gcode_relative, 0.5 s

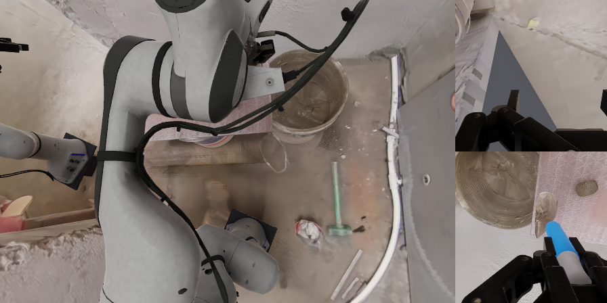R 457 -355 645, 25 3 -97, -49 87 -10, 23. L 350 529 515, 48 -1 -88, 0 100 -1, 89. Camera 216 -520 1168, 7 24 -97, 38 -90 -20

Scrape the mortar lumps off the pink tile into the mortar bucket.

T1 G91 G1 X-34.8 Y47.0 Z6.4 A0.0 B-0.1 C0.1 S0.2
